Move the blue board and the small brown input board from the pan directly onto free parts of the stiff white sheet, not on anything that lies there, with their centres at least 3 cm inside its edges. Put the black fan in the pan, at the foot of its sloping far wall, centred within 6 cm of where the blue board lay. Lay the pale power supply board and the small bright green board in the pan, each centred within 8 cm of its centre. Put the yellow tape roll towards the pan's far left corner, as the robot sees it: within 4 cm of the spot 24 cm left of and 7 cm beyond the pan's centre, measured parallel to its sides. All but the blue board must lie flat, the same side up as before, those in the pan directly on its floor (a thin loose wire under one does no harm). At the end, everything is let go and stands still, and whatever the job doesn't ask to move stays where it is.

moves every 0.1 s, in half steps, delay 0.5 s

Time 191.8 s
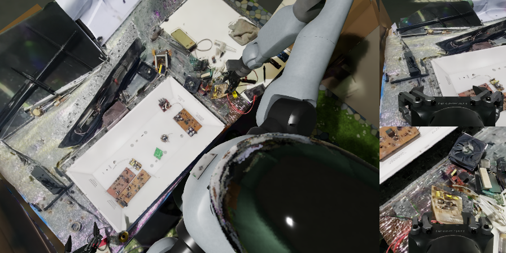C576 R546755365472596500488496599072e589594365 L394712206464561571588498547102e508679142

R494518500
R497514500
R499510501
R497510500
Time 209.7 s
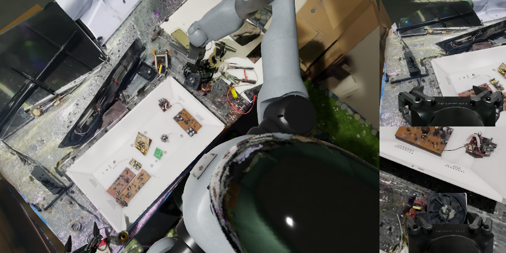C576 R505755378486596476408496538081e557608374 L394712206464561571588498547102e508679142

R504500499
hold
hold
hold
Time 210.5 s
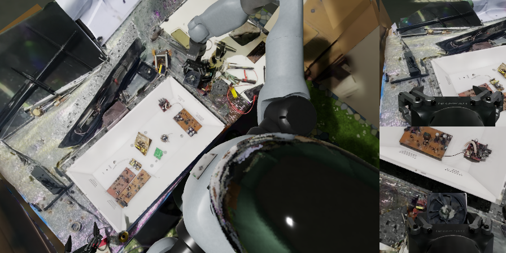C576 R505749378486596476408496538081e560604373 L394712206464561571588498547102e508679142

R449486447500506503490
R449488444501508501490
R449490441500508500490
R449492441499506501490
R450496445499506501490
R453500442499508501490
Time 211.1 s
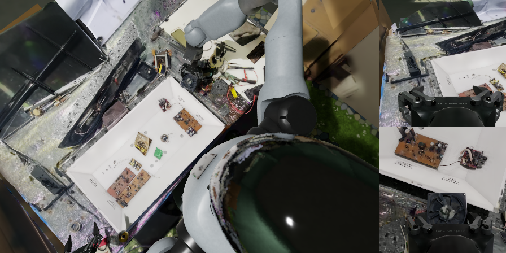C576 R501748372486596477410497543081e559603373 L394712206464561571588498547102e508679142

R450500442501508501490
R452500441500506500490
R452498441499506501490
R452500444499508501490
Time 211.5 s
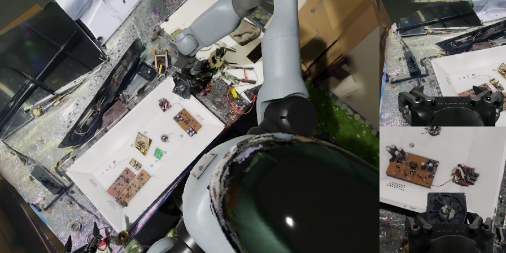C576 R491746361484596478413497550081e554602372 L394712206464561571588498547102e508679142

R453500442500508500490
R452500441500506500490
R452500441499506501490
R450500442499506501490
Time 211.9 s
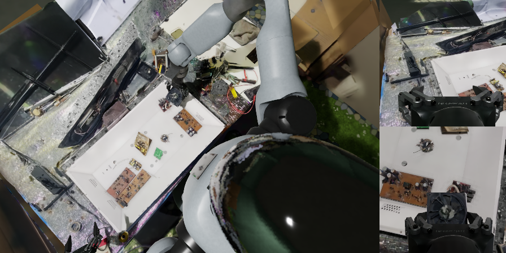C576 R483746351483596480416497555081e548603372 L394712206464561571588498547102e508679142

R453500442499508501490
R450500442500508503490
R453500442500506500490e439500479
R452504441500506500490e429496475
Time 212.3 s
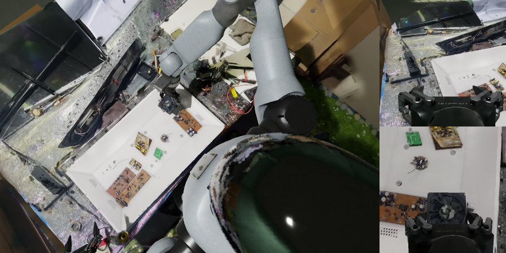C576 R474746341482596481420497560081e541605371 L394712206464561571588498547102e508679142

R452510449501506501490
R466534463
R477548472500502500490e446526478
R487538487e456508479
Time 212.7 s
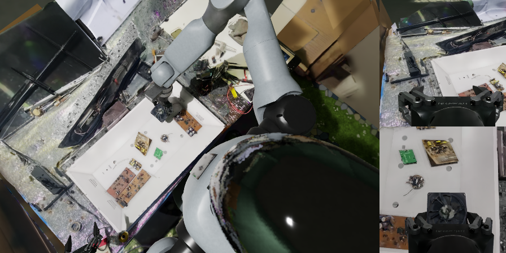C576 R463746329480596482425497566081e533608370 L394712206464561571588498547102e508679142

R493532499
R496534504
R499536499
R497528497e479508487
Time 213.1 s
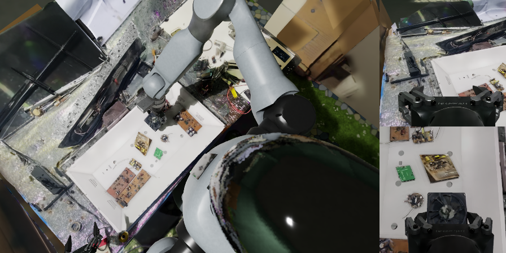C576 R456750320479596482428497569081e522610366 L394712206464561571588498547102e508679142

R496518499e479500487
R497516503
R494514503
R497514500
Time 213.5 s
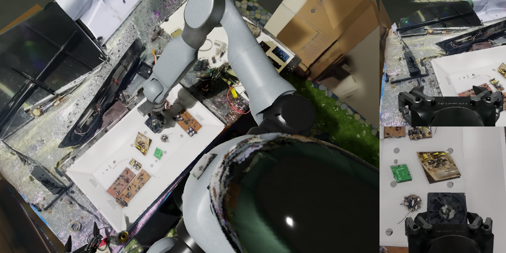C576 R455757319479596483428497569081e516613363 L394712206464561571588498547102e508679142

R497512497
R497512500
R496514499
R497510500
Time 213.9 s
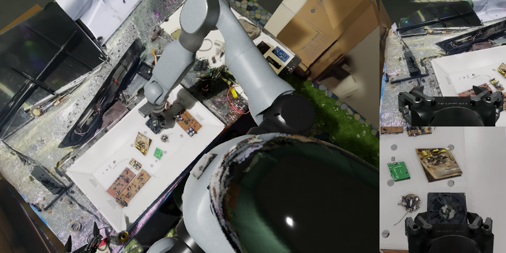C576 R455761319479596483428497569081e514615362 L394712206464561571588498547102e508679142

R496504499
R496502499
R496502499
R496500499
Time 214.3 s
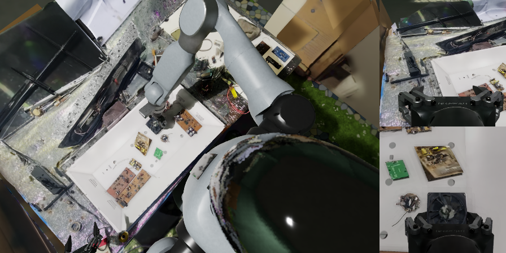C576 R455763319479596483428497570081e513617362 L394712206464561571588498547102e508679142

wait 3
R500500500500502500514
R500500500500502500512
R501500499500500500511
hold
hold
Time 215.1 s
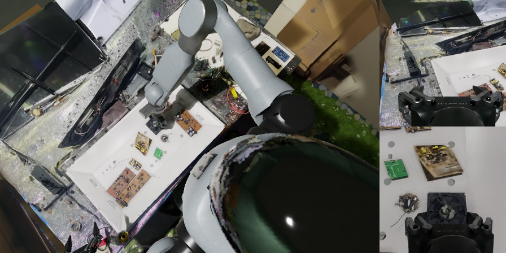C576 R455764319479596483428497569081e513617361 L394712206464561571588498547102e508679142

hold
hold
R501474501
R503446503
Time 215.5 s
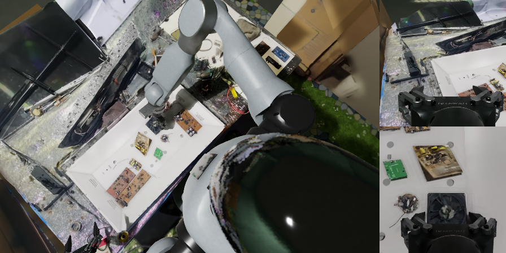C576 R454764319479596483428496570091e513617361 L394712206464561571588498547102e508679142

R504416510
R511404514
R513412515
R511426511
R509460506e510454493
R503484503e496474490
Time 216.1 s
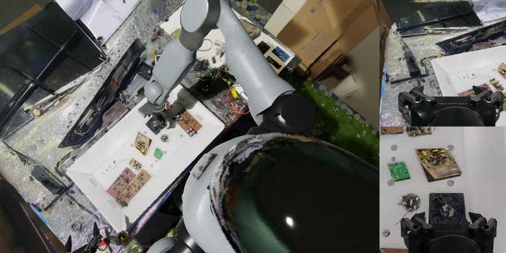C576 R455757319479596483428496570092e515612362 L394712206464561571588498547102e508679142

R504500501
hold
hold
hold
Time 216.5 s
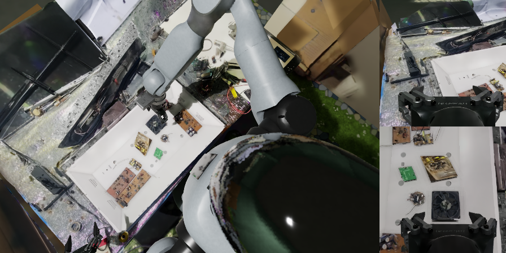C576 R457742322479596483428496570092e522600364 L394712206464561571588498547102e508679142

L510514487492510500460
L522528474483520500460
L528540463477526497466
L531542463476526496486e473428439
L529542462475526497500e471420438
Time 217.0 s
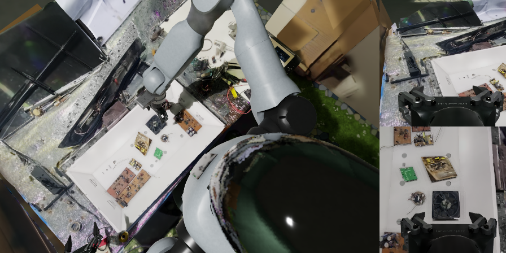C576 R458741322479596483428496570092e521597363 L394712206464561571588498547102e508678141

L534544460475528497500
L531542460477528497500
L529540462477528497500
L529540462476528496500e463428463
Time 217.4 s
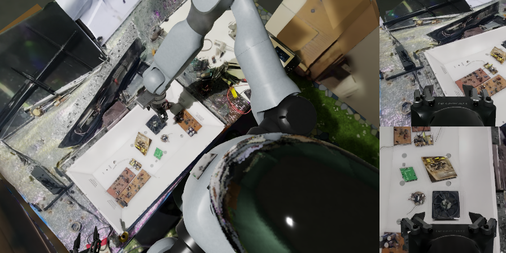C576 R458741322479596483428496570092e521597363 L398717201474569568594503533061e505672135

L531540463475528497500e460422463
L532542462475528497500
L534540463477526497500
L531538466477528497500
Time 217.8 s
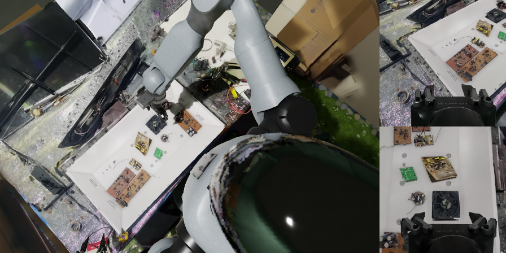C576 R458741322479596483428496570092e521597363 L404725194487580559599506513059e499659126

L532540462476528499500e460442483
L528538469479524499500e459444485
L527536476483520497500
L521528484489516497500
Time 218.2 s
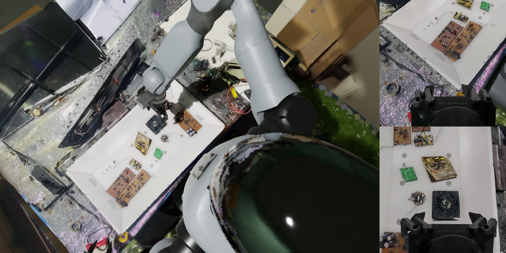C576 R458741322479596483428496570092e521597363 L410732186499589545600505492059e491647120

L513518490493510499500
L507518496496504499500
L506520500497502500500
L504518499e487490499
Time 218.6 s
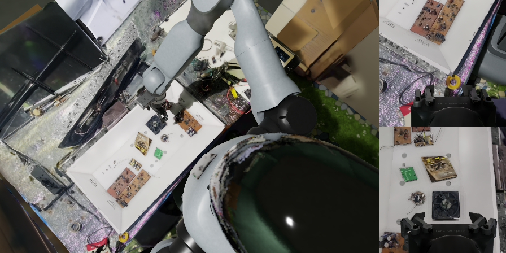C576 R458741322479596483428496570092e521597363 L415740179506595530597502474059e485639118

L503514500499502501500e487490499
L504512499
L504512499499502499500
L501512499
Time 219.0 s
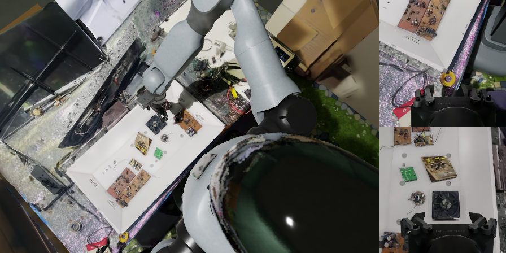C576 R458741322479596483428496570092e521597363 L417744178509596525595500468059e482637117

L500512500
L500508500497502500500
hold
hold
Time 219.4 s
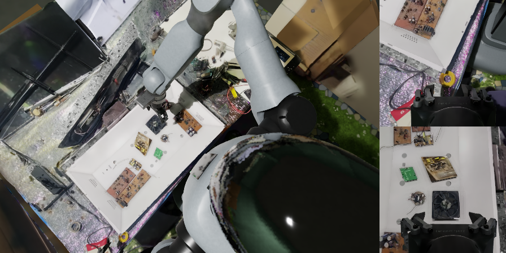C576 R458741322479596483428496570092e521597363 L418747178509597525594500467059e480636117

hold
hold
L500524506
L500544508
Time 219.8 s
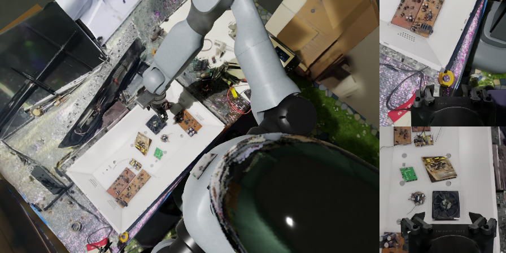C576 R458741322479596483428496570092e521597363 L418749177509597523594499466059e479636118

L503534503
L501528501
L500528506
L501528504
L500524503
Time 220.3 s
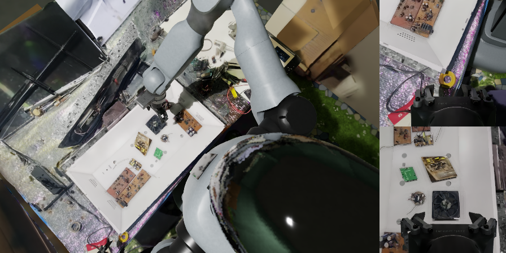C576 R458741322479596483428496570092e521597363 L418752179509597523594499466059e477637118

L499518501
L499514501
L499512501
L500510500
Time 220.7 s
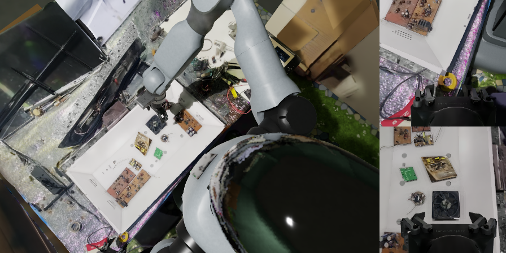C576 R458741322479596483428496570092e521597363 L419758180509597523594499466059e474638119

L500510500
L499512501
L499512501
L500508500
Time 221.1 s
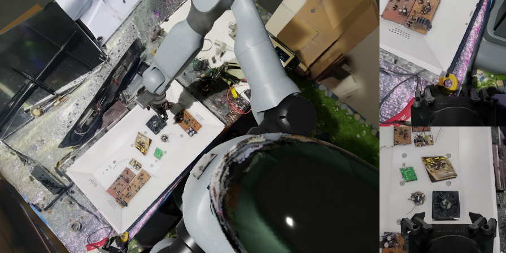C576 R458741322479596483428496570092e521597363 L419761180510597523594499466059e473640119

hold
hold
hold
hold
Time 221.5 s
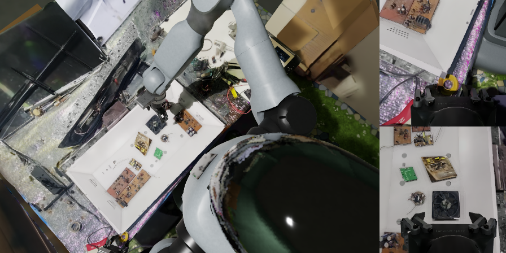C576 R458741322479596483428496570092e521597363 L419763181510597523594499466059e472640120

L497500500500500500494
L497500500500500500494
L500500500500500500488
L501500499501500499488
L501500499501500499488
L500500500500498500488
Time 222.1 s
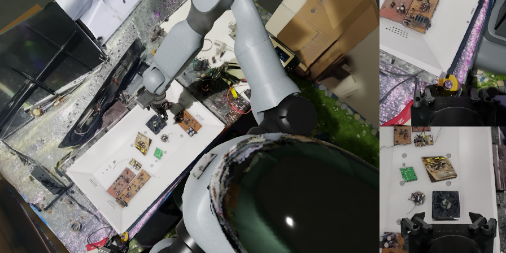C576 R458741322479596483428496570092e521597363 L419764181509597523594499466059e472641120

L500500500500500500488
L500500500500500500494
L500500500500500500494
L489496489500500500494
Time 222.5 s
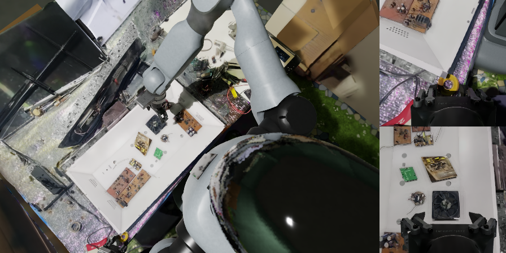C576 R458741322479596483428496570092e521597363 L419764181510597523594499466046e471641120

L477492478500500500504
L476476476
L483464480
L491452492
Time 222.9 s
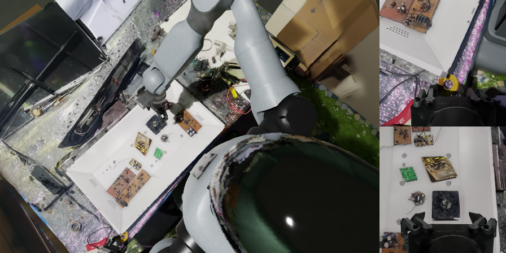C576 R458741322479596483428496570092e521597363 L419764181510597523594499466046e471641120

L499444499
L501444504
L501446504
L501468504
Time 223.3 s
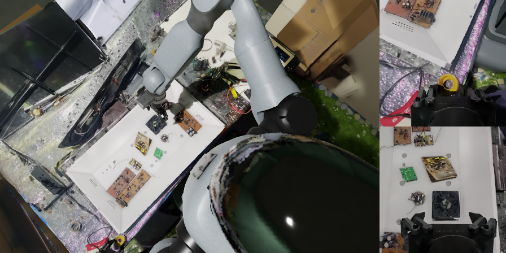C576 R458741322479596483428496570092e521597363 L415761177509597523594499466046e472640119

L500490503
hold
hold
hold
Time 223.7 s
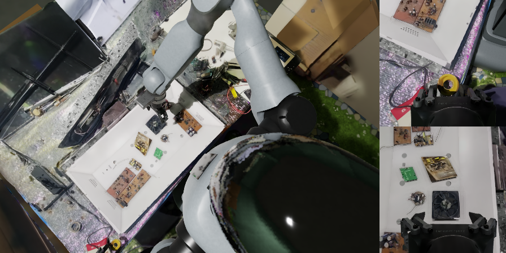C576 R458741322479596483428496570092e521597363 L414750176510597523594499466046e475637118

L504500501
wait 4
L494496523500506500500
L486492545500512500500
L479486564501516501500
L479488567501516501500
L481490568500516500500
L479492567500516500500
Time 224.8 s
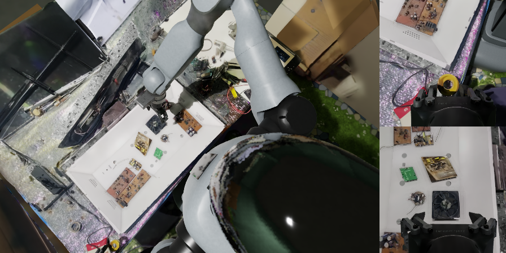C576 R458741322479596483428496570092e521597363 L415748177509597523594499466046e476636118

L478494565501516501500
L478496565501516501500
L476496564499516501500
L475498562499516501500
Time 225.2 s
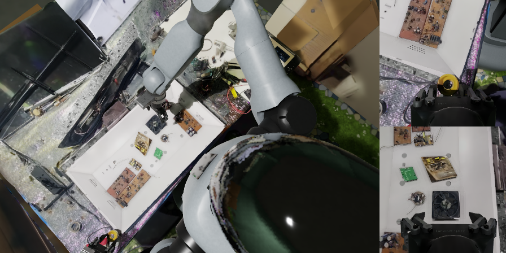C576 R458741322479596483428496570092e521597363 L411746188512597522590499456046e464635120

L475500562501516501500
L475500560501516501500
L475500560499516501500
L475500560499516501500
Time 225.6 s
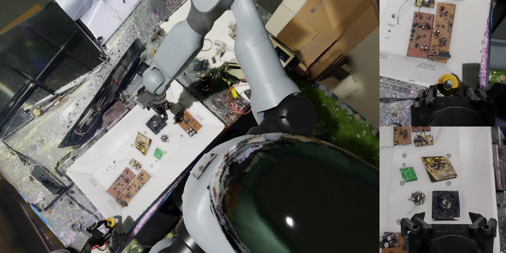C576 R458741322479596483428496570092e521597363 L409745200515597521585499447046e451633125

L475502557499516501500
L478504554497516500500
L475500560499516501500
L471500564500516503500
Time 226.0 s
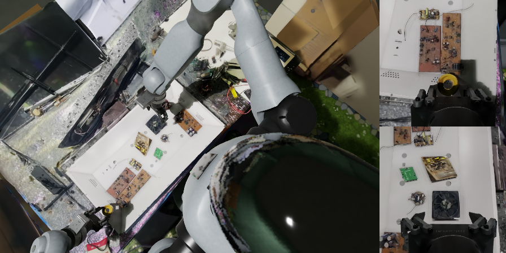C576 R458741322479596483428496570092e521597363 L404744216517596520577499437046e430621138

L474502564500516503500
L472500565500516503500
L475498565501514501500
L474498564500514500500
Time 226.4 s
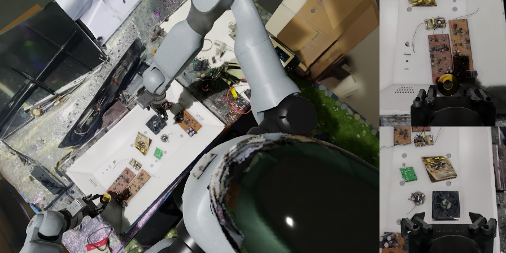C576 R458741322479596483428496570092e521597363 L401745226520597517571498429046e416611155

L474504564500516500500
L472510565500516503500
L478532545500510503500
L483546528
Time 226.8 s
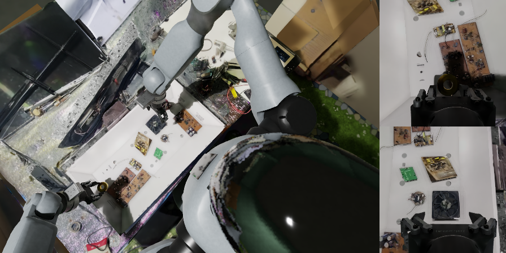C576 R458741322479596483428496570092e521597363 L396745241521597515561499420046e407608173

L490536510500502500500
L492528506
L492528509
L496532501
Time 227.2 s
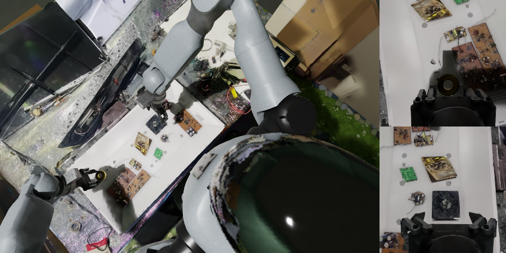C576 R458741322479596483428496570092e521597363 L393746254522597512551499414046e403609187

L494524503
L494514503e499500521
L496512504e499496521
L494510503
